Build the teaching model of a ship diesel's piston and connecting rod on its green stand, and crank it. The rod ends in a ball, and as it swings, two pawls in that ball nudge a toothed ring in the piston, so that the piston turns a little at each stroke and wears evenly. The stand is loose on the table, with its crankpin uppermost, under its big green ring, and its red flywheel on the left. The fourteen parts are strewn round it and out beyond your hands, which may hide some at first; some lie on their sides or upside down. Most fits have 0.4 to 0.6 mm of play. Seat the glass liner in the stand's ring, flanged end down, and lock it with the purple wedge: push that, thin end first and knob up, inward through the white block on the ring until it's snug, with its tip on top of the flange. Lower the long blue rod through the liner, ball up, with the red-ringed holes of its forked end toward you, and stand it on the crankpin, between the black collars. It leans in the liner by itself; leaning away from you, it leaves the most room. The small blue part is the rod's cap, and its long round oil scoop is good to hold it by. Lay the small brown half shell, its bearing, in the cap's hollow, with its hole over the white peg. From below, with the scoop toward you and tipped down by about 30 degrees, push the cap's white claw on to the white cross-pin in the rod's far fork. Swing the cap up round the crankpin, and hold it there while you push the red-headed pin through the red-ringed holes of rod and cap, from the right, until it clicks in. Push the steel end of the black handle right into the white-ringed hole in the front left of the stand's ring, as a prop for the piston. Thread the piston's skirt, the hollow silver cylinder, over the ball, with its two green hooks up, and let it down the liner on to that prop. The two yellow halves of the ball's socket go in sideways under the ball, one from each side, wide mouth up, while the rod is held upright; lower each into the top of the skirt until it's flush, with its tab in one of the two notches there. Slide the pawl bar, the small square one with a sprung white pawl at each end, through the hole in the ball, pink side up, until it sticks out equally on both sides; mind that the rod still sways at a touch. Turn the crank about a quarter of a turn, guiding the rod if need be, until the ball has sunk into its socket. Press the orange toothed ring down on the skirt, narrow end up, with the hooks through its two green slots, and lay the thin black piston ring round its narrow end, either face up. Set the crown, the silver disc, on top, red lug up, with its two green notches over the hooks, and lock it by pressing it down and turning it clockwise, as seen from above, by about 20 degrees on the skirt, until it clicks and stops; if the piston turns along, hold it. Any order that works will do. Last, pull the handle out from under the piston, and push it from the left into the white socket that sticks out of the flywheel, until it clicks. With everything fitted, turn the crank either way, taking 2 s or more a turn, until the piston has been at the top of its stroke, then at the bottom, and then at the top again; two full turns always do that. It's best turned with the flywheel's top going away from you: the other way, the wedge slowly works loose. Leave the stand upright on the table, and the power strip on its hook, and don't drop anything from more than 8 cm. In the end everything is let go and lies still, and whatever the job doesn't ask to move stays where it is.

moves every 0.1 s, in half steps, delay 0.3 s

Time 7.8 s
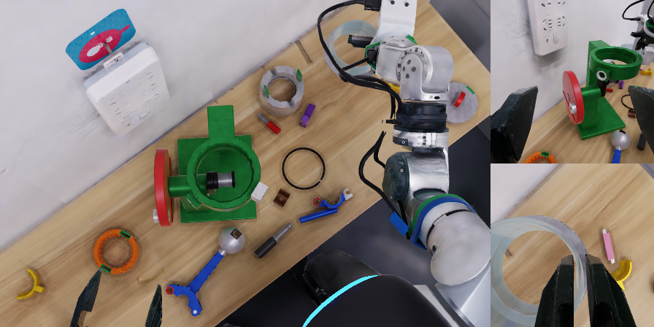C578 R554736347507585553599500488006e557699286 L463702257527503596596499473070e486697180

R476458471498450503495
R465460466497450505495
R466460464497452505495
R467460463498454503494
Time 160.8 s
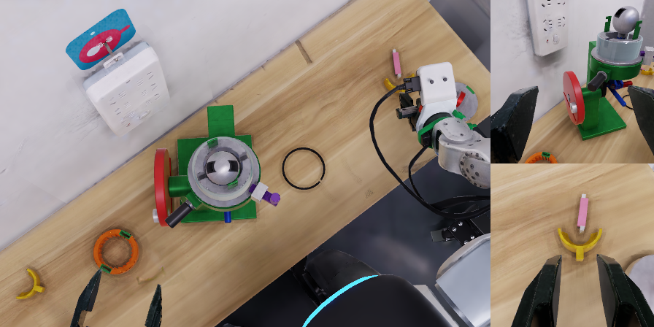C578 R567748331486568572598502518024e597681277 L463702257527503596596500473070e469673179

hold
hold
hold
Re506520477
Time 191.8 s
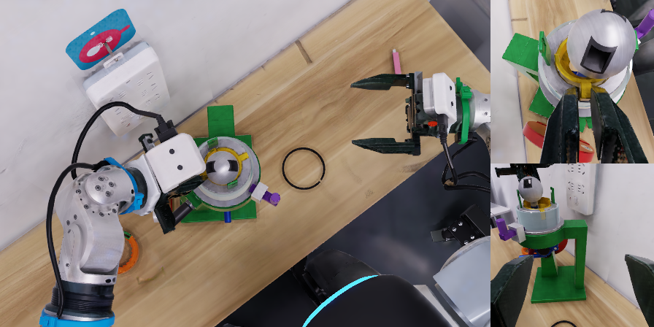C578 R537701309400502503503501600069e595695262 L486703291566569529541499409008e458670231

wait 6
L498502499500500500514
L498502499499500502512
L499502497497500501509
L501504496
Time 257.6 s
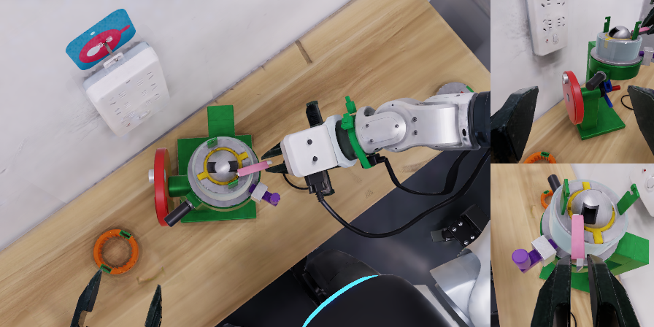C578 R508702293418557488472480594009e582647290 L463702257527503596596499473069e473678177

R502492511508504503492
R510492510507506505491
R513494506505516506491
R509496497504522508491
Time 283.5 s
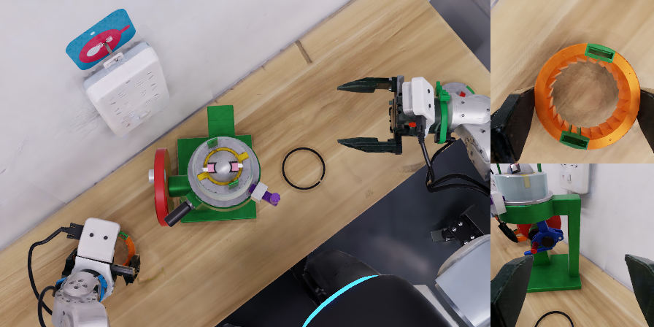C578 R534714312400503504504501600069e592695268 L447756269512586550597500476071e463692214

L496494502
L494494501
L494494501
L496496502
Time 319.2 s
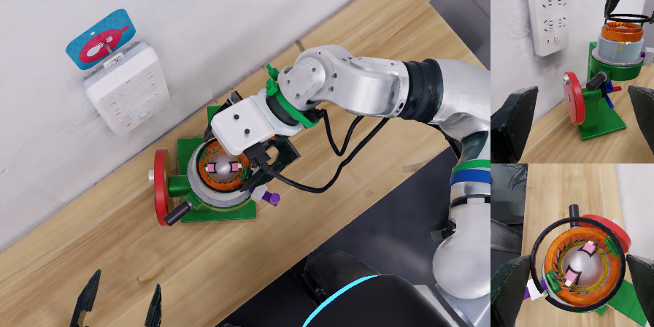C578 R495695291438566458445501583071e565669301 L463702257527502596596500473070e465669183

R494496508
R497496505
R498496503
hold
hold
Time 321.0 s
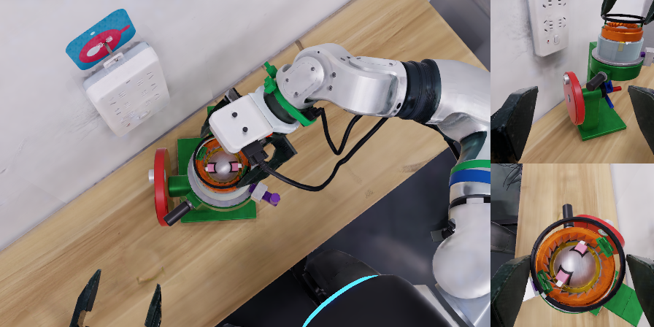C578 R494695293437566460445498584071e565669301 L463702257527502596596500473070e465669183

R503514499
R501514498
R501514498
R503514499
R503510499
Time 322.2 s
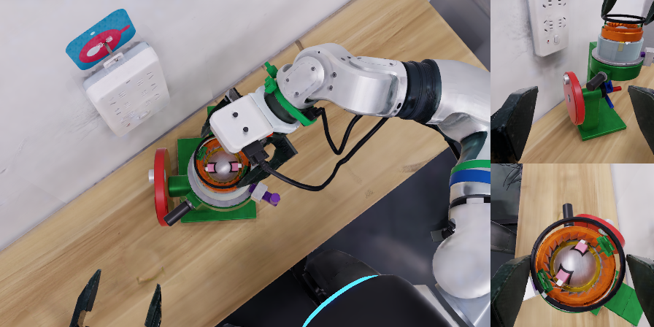C578 R494695293437566460445498584071e565669301 L463702257527502596596500473070e465669183

R502514497
R502510497
R501508498
R502506497
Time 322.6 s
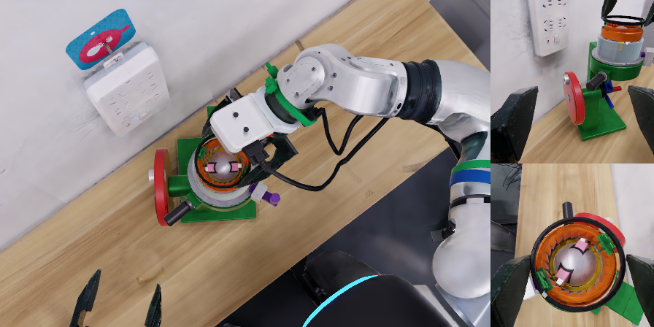C578 R494696293437566460445498584071e565670301 L463702257527502596596500473070e465669183

R502506497
R501504498
R501504498
hold
hold
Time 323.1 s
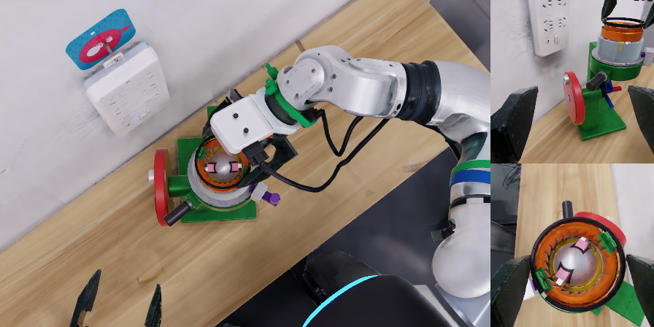C578 R494697293437566460446498584071e565670301 L463702257527502596596500473070e465669183

hold
R501502498
hold
R501504498
R501506498
R501508498
R500510500
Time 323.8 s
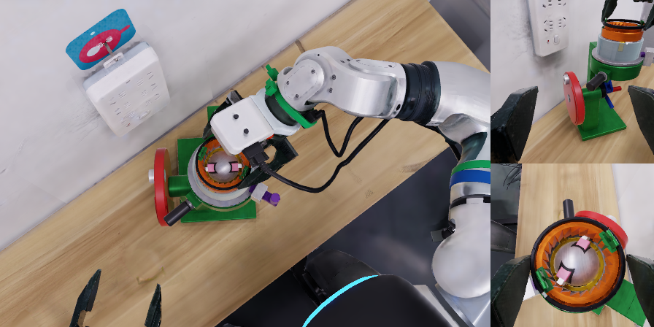C578 R494698293437567460446499584071e565670301 L463702257527502596596500473070e465669183

R500506500
hold
hold
hold
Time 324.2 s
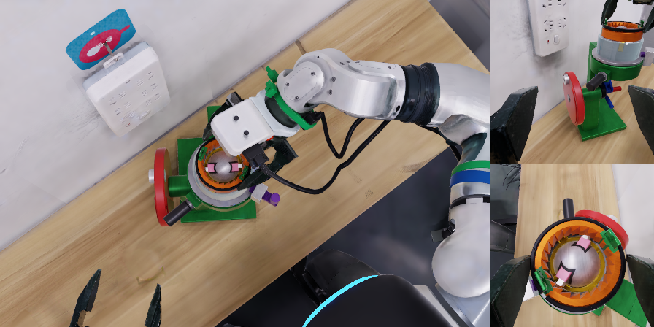C578 R494699292437566460446499584071e565671301 L463702257527502596596500473070e465669183

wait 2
R500502500501498498514
R500502500501498498510
R500500500500500500507
R499494502
R499494502
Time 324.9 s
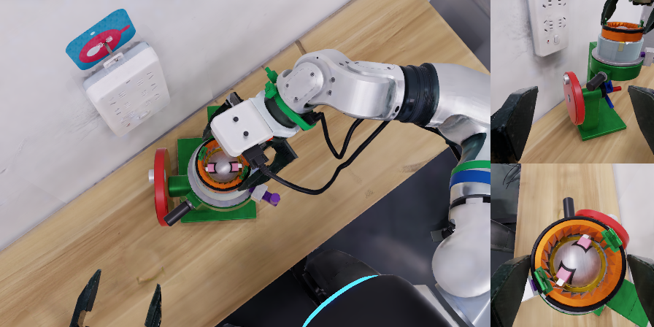C578 R494699292437567460445499584075e565671301 L463702257527502596596500473070e465669183

hold
R507470505
R515442510
R528462527498508503500
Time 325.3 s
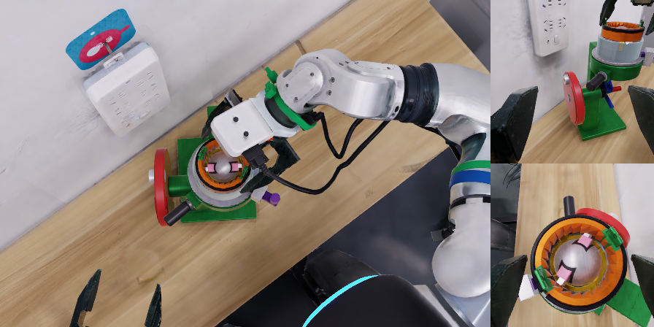C578 R494699292437567460445499584079e565670301 L463702257527502596596500473070e465669183

R538500543494516505500
R542524551494518508500
R537526552496518512500
R536528557498518513500
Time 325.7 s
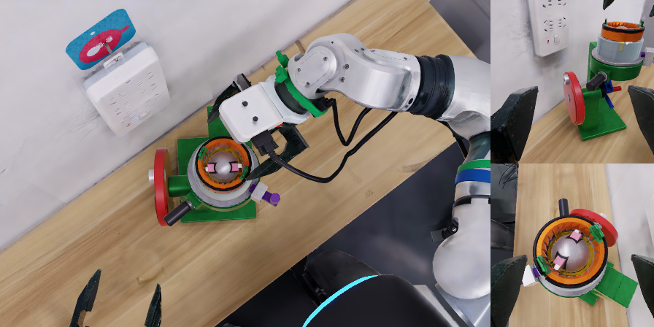C578 R496693295436567463447497585079e567667301 L463702257527502596596500473070e465669183

R537532559498520513500
R524520546500514510500
R527520545502516508500
R535528551500520507500
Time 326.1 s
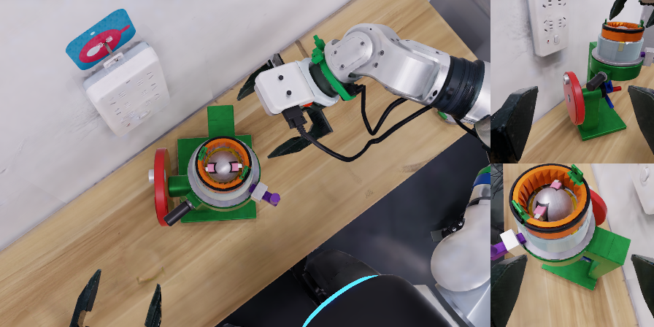C578 R505700305428562468459499591079e577670298 L463702257527502596596500473070e465669183

R547540559499524509500
R531524546502518508500
R534524543503520507500
R543530544501524506500
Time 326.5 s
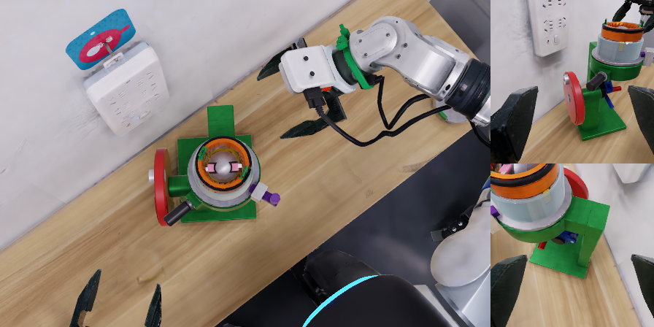C578 R511705313422558476470499595079e581673295 L463702257527502596596500473070e465669183

R555542550500528507500
R537524538501520506500
R538522533501522506500
R546530532498528506500
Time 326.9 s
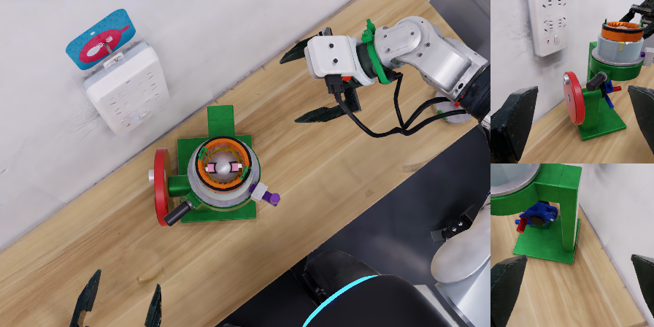C578 R518712321418556487482498598079e585675292 L463702257527502596596500473070e465669183

R552534534498530506500
R553530532501534506500
R560534529501536506500
R553528522499530504500
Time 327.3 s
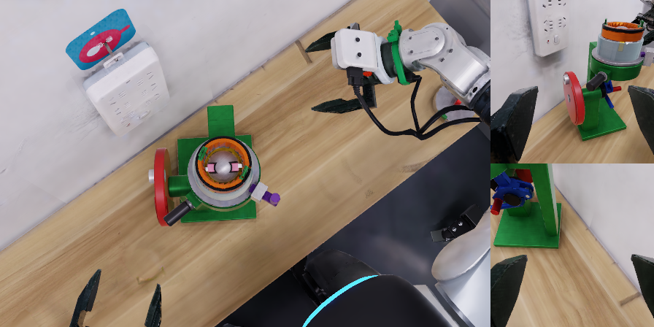C578 R526718327416554499497497600079e588677289 L463702257527502596596500473070e465669183

R552524526501532506500
R558532525501536506500
R554532520501532503500
R556530521501532503500
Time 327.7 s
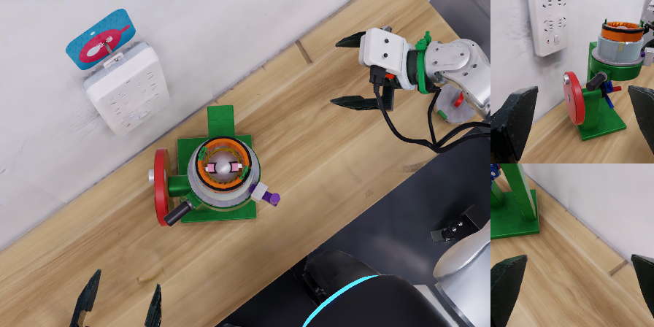C578 R535724331416552515516497599079e591679285 L463702257527502596596500473070e465669183

R564534520499536502500
R556532514497532501500
R561530510497534501500
R568534508497538501500
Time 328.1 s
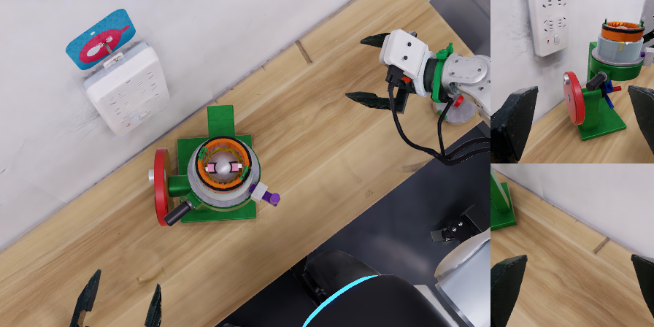C578 R544729335420550532535497594079e593682282 L463702257527502596596500473070e465669183

R557530503497532501500
R559528499497532501500
R568532496497538498500
R556528493496530499500
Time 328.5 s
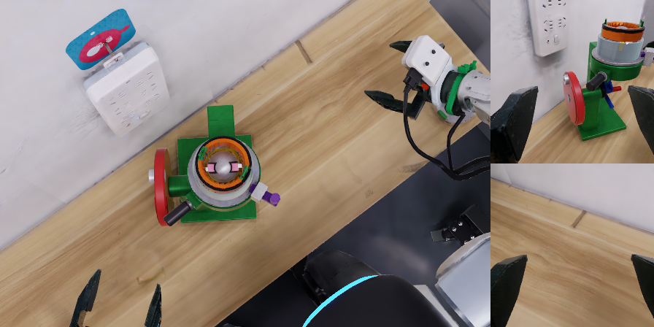C578 R554735336428551547554498584079e595684278 L463702257527502596596500473070e465669183

R556524490496532499500
R566528482494538498500
R580534472492546497500
R577532473492546497500
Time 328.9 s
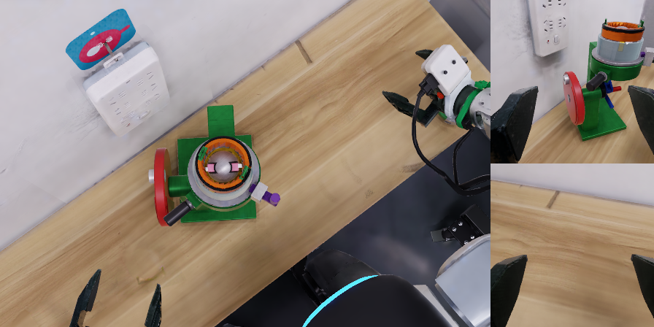C578 R563740336438551559569499573079e597685274 L463702257527502596596500473070e465669183

R573530472491542499500
R565526477492538497500e508510464
R556524478494532498500e504510469
R539518483495518497500
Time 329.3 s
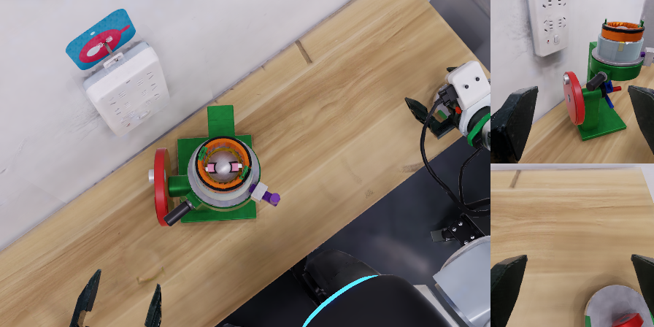C578 R575745333456554571585500553079e599686268 L463702257527502596596500473070e465669183

R533514484495512494500
R537518482493514495500
R536520479492516497500
R532518478492514497500
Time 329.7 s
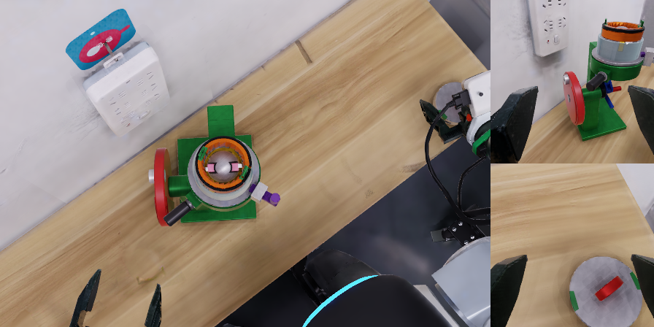C578 R582747331467555577592502538079e600687264 L463702257527502596596500473070e465669183

R531516480493512495500
R529516479493512495500
R525516481494512498500
R528516480494512498500
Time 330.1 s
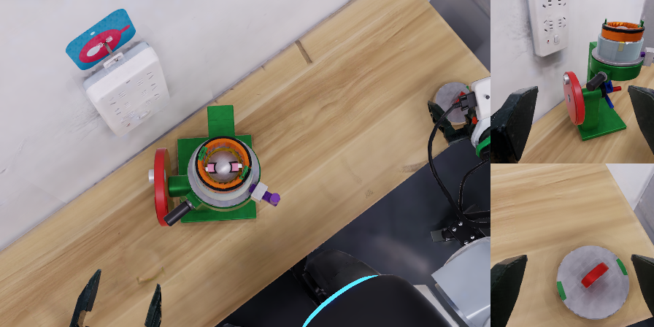C578 R586749330474556578595501531079e600688263 L463702257527502596596500473070e465669183

R522514482494508498500
R521512483495504497500
R516510484495502497500
R516510484495502497500
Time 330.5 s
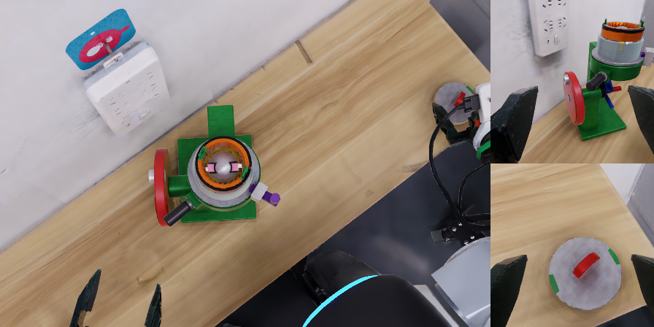C578 R588750329478557579597502526079e600688262 L463702257527502596596500473070e465669183

R513508485495502497500
R511508484495502497500
R508506488
R502504494
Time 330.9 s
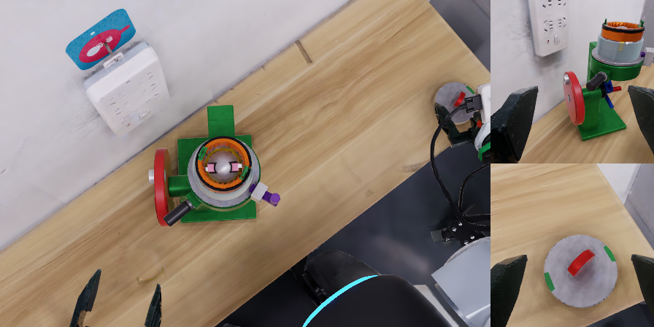C578 R589750329479557579597501525079e600688262 L463702257527502596596500473070e465669183

R502502497
hold
hold
hold
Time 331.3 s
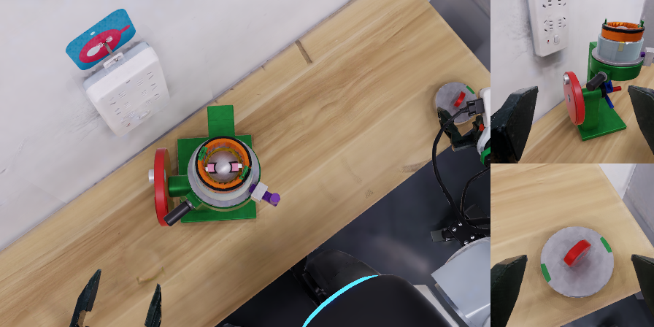C578 R590751328480559579597501524079e600688261 L463702257527502596596500473070e465669183

hold
R498518506
R496534512
R499544516498502499500
R503542514
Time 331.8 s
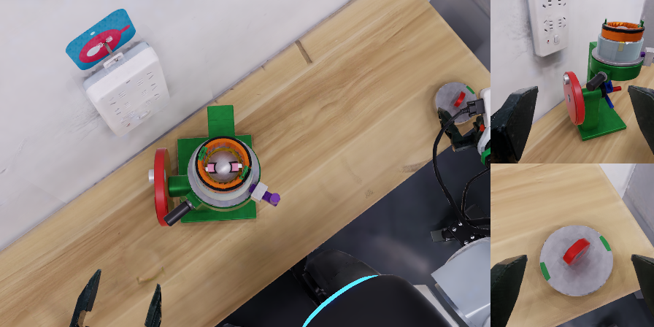C578 R590751327480559578597501524079e600689262 L463702257527502596596500473070e465669183

R503534509
R505528506
R503516502
R503508499
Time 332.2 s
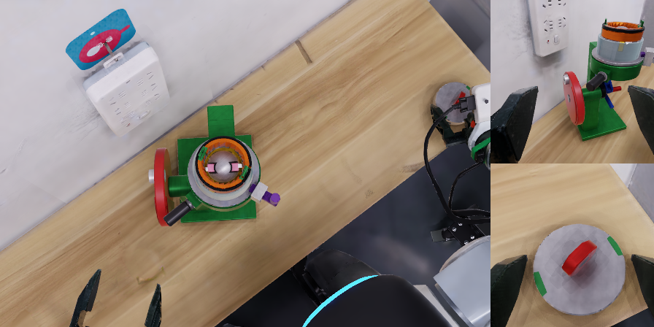C578 R589758331481559579598502522079e595694265 L463702257527502596596500473070e465669183

R498504499499498497480
R496502499499498497480
R498502499499498497488
R496502499501498498489
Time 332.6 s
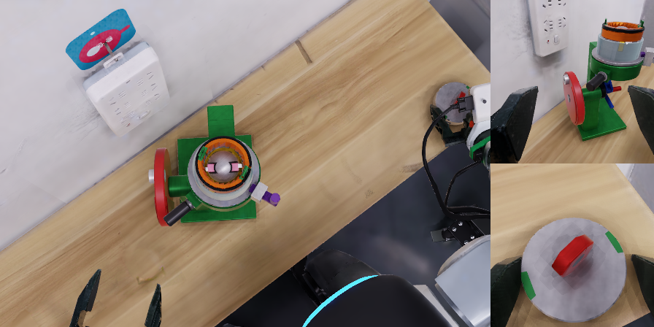C578 R590760331482560578598501521079e592696266 L463702257527502596596500473070e465669183

R496502499500498500489
R498484499
R498462499
R492444502
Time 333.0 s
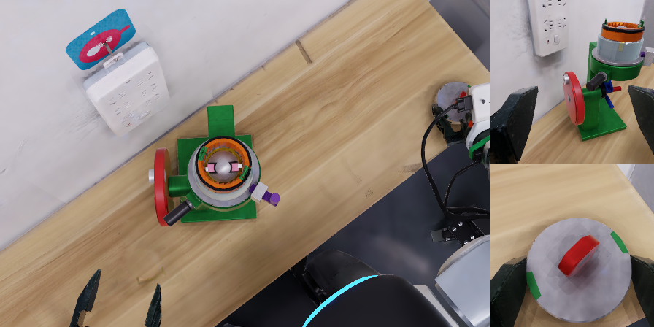C578 R590760331482559578598500522071e593696266 L463702257527502596596500473070e465669183

R486432513505500506490
R484450516505500506490
R489470516505502506490
R494486513505504503490
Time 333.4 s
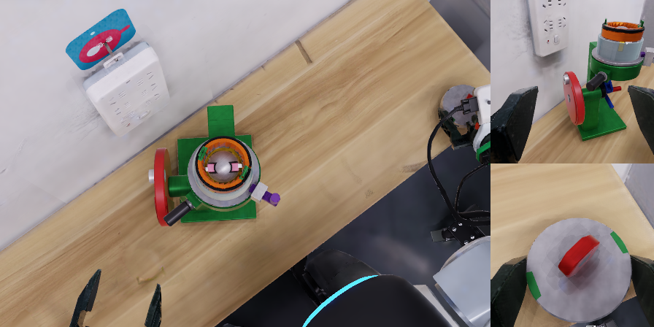C578 R591756329482562576597498524071e597691264 L463702257527502596596500473070e465669183

R499486512505504503490
R499486512505502503490
R500488510505502503490
R502490508
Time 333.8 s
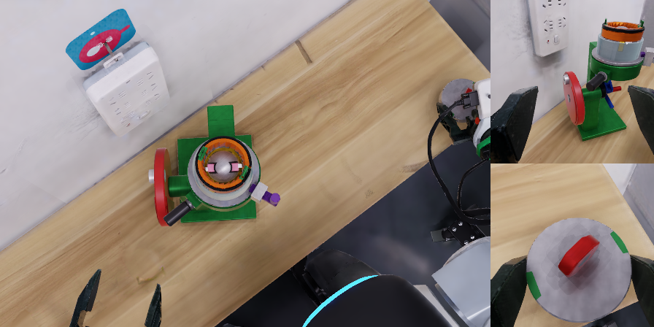C578 R589752330481562576597499524071e599688264 L463702257527502596596500473070e465669183

R501492506
R501496503
hold
hold
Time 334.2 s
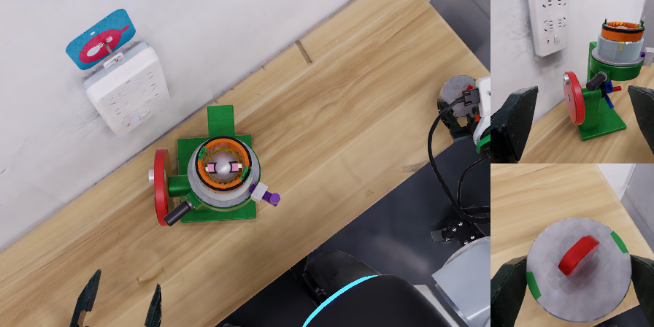C578 R589751331482560578597500523071e599688264 L463702257527502596596500473070e465669183

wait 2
R476484510507486505490
R450466519512474508490
R453468519511474505490
R443464519513472506490
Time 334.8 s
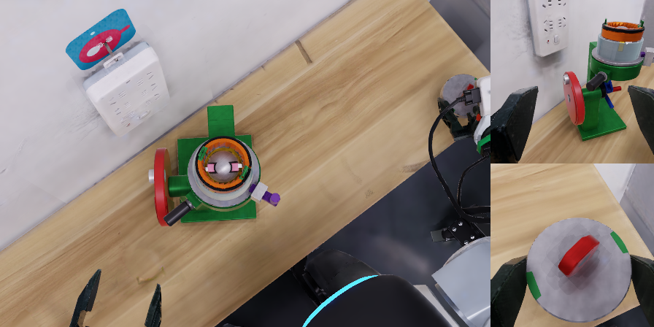C578 R589750331481560578597501523071e600688264 L463702257527502596596500473070e465669183

R438462520513468509490
R447468517512472508490
R446466519513472506490
R443464519513468506490
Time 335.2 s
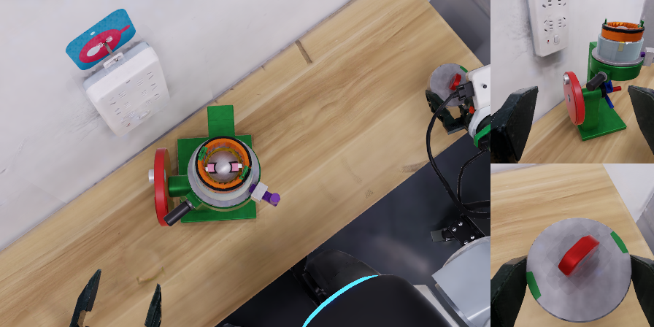C578 R581745334467553578593503537071e600687266 L463702257527502596596500473070e465669183

R451468518511474505490
R450468516511472505490
R443466516513468506490
R451470515511474505490
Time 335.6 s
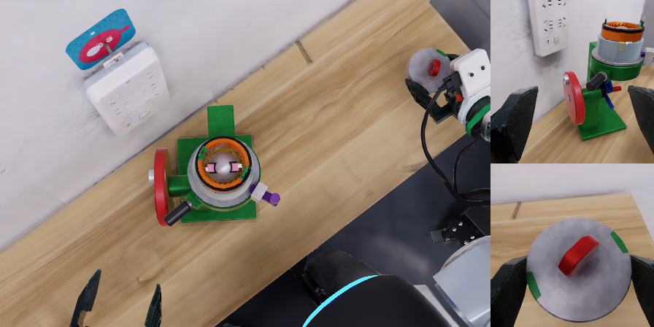C578 R571738338450545574584505553071e599687269 L463702257527502596596500473070e465669183

R452470510509472504490
R444466507509468504490
R451468508509472504490
R448468501508472503490
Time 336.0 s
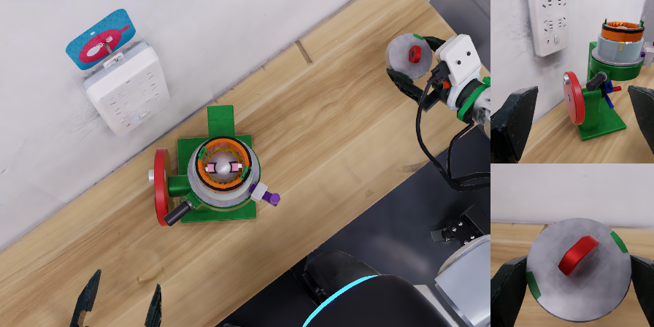C578 R562732341437537568574505567071e596687273 L463702257527502596596500473070e465669183

R442464496506466502490
R448466498505472503490
R445466491503470502490
R440466485502466501490
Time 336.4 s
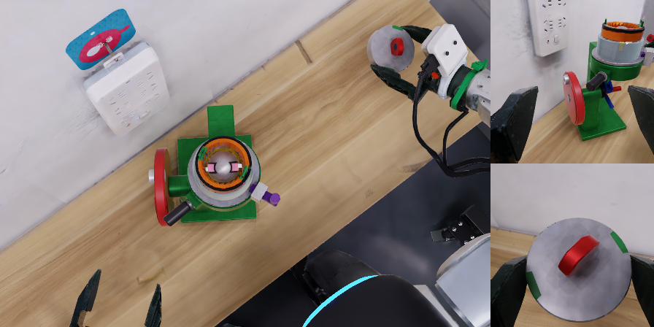C578 R553726342424532557561503579071e595687276 L463702257527502596596500473070e465669183

R444466486502470501490
R443468480500470500490
R439464475500466500490
R443464480502468501490
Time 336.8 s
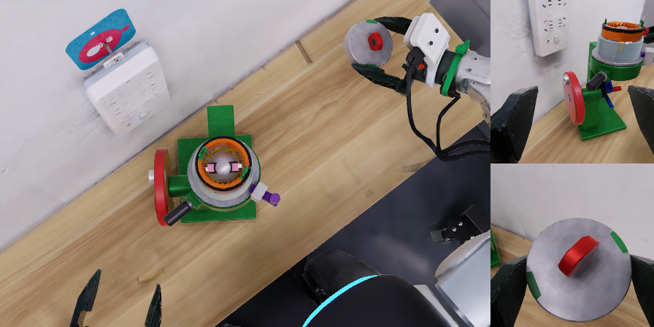C578 R544720341414529543545502589071e593685280 L463702257527502596596500473070e465669183

R444464479500468500490
R439464475498466499490
R445466477500470500490
R446468472498470499490 L512500518497512501510
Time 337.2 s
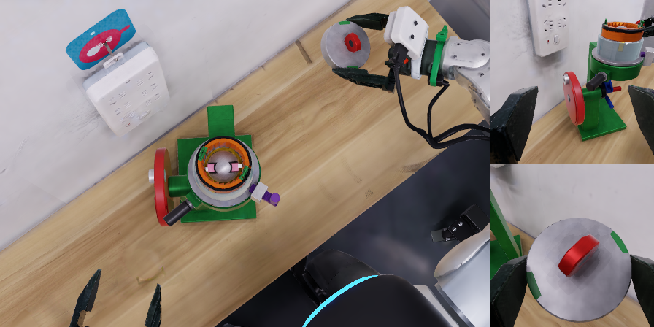C578 R535714337408528526528502596071e591683284 L463702257527502596596500473070e465669183

R444464469499468497490 L522498535496524502510
R447464471501470498490 L522500535496524502506
R449468465502470494490 L524508531493524500500
R446468458503468492490 L525508534493526500500
